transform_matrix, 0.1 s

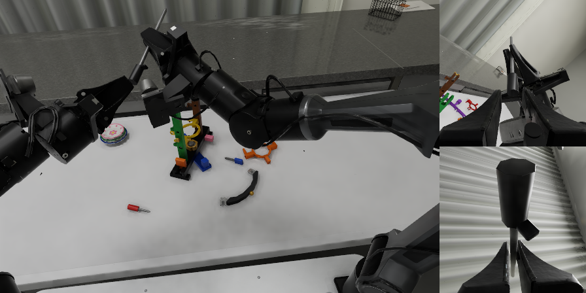R 301 44 377, 70 63 34, -41 -5 91, 5. L 210 90 345, 77 -63 11, -51 -50 70, 24. Camera -172 -31 582, 72 -4 -70, -9 -99 -4
right matrix: -0.590 -0.406 0.698 0.301 0.776 -0.047 0.628 0.044 -0.222 0.912 0.344 0.377; gripper: 0.005
left matrix: 0.378 -0.510 0.772 0.210 0.596 -0.505 -0.625 0.090 0.709 0.697 0.113 0.345; gripper: 0.024

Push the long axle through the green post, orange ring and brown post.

right gripper: 0.000
left matrix: 0.379 -0.517 0.768 0.219 0.606 -0.489 -0.628 0.083 0.700 0.703 0.128 0.349; gripper: 0.025
